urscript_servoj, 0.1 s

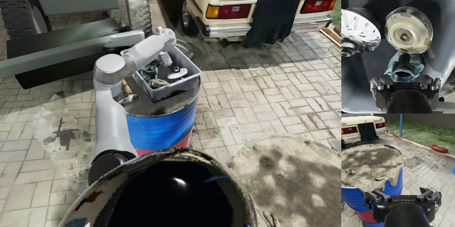R joints -143 49 112 120 55 -31 -49, 297 -474 168, 77 30 -57, 36 -93 -1, 102. L joints 141 18 -91 -47 22 -17 72, 441 848 100, 0 50 -87, -100 0 0, 90. Camera -20 -39 866, 37 54 -75, 83 -56 0
servoj([-2.5045, 0.8507, 1.9506, 2.0980, 0.9630, -0.5328, -0.8583]) # right
rq_move(0) # right
servoj([2.4689, 0.3176, -1.5888, -0.8136, 0.3920, -0.2995, 1.2556]) # left
rq_move(29) # left

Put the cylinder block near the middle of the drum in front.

servoj([2.4689, 0.3176, -1.5888, -0.8134, 0.3918, -0.3005, 1.2555]) # left
rq_move(40) # left
